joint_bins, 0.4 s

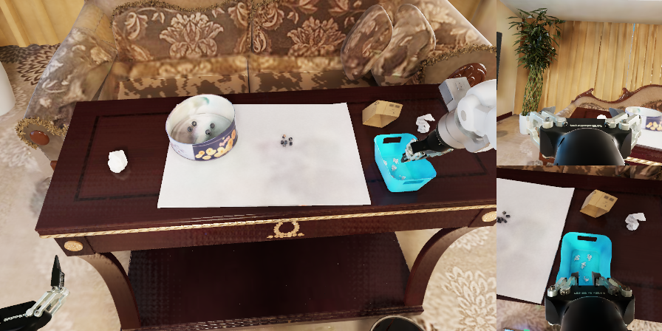R joints 68 67 -146 69 144 -35 -15, 684 -360 76, 42 7 -90, 15 -99 0, 25. L joints 101 -72 -66 -136 -41 12 -2, 419 428 149, 98 17 5, 17 -98 8, 103. Camera 86 58 765, 66 -3 -75, -5 -100 0

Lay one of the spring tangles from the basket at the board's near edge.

114 131 128 117 129 133 124 62 128 128 128 128 128 128 128 255
